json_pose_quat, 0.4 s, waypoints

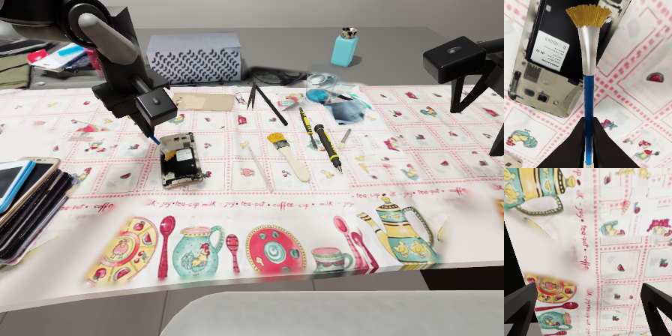R 337 -251 138, 2 -2 -100, 100 -1 2, 89. L 433 247 56, -1 1 -100, -67 74 1, 6. Base. Camera 65 58 340, 69 -1 -72, -1 -100 0
{"right": {"position": [0.337, -0.251, 0.138], "rotation": [0.015, 0.709, 0.705, 0.002], "gripper": 0.089}, "left": {"position": [0.433, 0.247, 0.056], "rotation": [0.002, 0.358, -0.934, -0.004], "gripper": 0.006}, "base": [0.000, 0.000, 0.000]}

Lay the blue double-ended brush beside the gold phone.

{"left": {"position": [0.427, 0.230, 0.058], "rotation": [0.001, 0.340, -0.940, -0.002], "gripper": 0.000}}
